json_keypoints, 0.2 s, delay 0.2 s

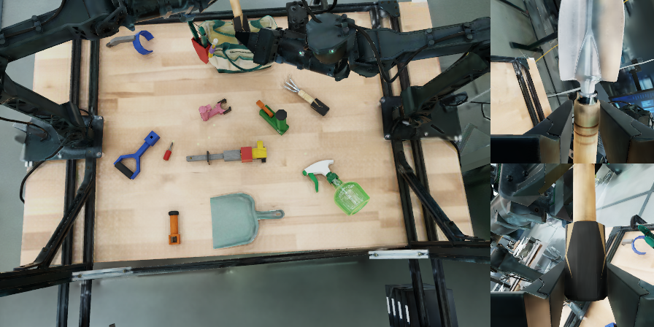R 75 -9 356, 45 87 -19, 47 -41 -78, 28. L 159 16 397, 33 -92 -21, -33 -33 89, 17. Camera -319 11 986, 22 -1 -98, -6 -100 -1
{"right": {"points": [20.8, -113.0, 379.0, 64.0, 1.4, 375.0, 86.6, -18.4, 337.9]}, "left": {"points": [119.6, 126.0, 422.3, 153.3, 9.7, 413.2, 165.7, 21.8, 380.3]}}

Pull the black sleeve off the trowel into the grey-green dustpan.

{"right": {"points": [-9.4, -119.8, 364.6, 39.5, -10.9, 349.4, 49.0, -19.1, 333.8]}, "left": {"points": [120.3, 126.4, 422.7, 157.5, 13.1, 406.3, 164.1, 19.6, 388.5]}}
